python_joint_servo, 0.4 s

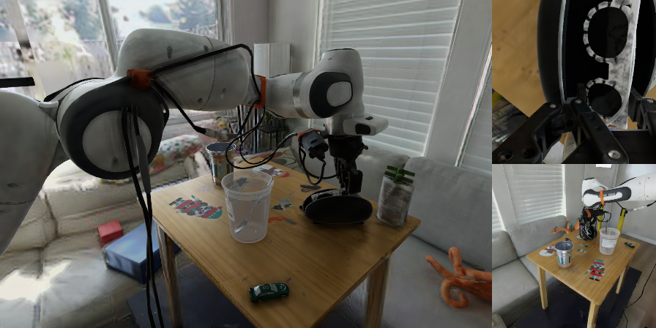R joints -12 37 0 -65 -9 108 37, 739 -188 60, 6 -16 -99, 71 70 -7, 41. Camera 132 -453 413, 64 67 -39, 72 -70 -2
arm.servo_j([-0.209, 0.650, 0.007, -1.134, -0.157, 1.877, 0.644])
arm.gripper.move(0.041)

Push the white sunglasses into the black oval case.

arm.servo_j([-0.210, 0.645, 0.010, -1.140, -0.155, 1.876, 0.644])
arm.gripper.move(0.001)
